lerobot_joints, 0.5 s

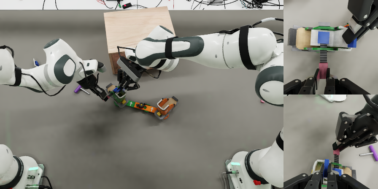R joints 23 33 28 -105 41 137 -119, 353 72 140, -39 56 -73, 72 68 14, 10. L joints 11 11 -49 -140 -41 144 37, 324 152 107, -28 -44 -85, -57 -64 52, 17. Camera -60 -3 1028, 40 -3 -92, -3 -100 2
{"right_j1.pos": 22.9, "right_j2.pos": 32.7, "right_j3.pos": 28.2, "right_j4.pos": -105.0, "right_j5.pos": 40.9, "right_j6.pos": 136.6, "right_j7.pos": -119.1, "right_grip.pos": 11, "left_j1.pos": 11.3, "left_j2.pos": 11.4, "left_j3.pos": -49.1, "left_j4.pos": -140.3, "left_j5.pos": -40.8, "left_j6.pos": 143.7, "left_j7.pos": 37.2, "left_grip.pos": 19}

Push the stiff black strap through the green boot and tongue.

{"right_j1.pos": 22.5, "right_j2.pos": 33.3, "right_j3.pos": 28.8, "right_j4.pos": -104.7, "right_j5.pos": 41.9, "right_j6.pos": 136.0, "right_j7.pos": -119.5, "right_grip.pos": 0, "left_j1.pos": 10.4, "left_j2.pos": 13.9, "left_j3.pos": -48.3, "left_j4.pos": -138.0, "left_j5.pos": -38.9, "left_j6.pos": 144.2, "left_j7.pos": 35.7, "left_grip.pos": 0}
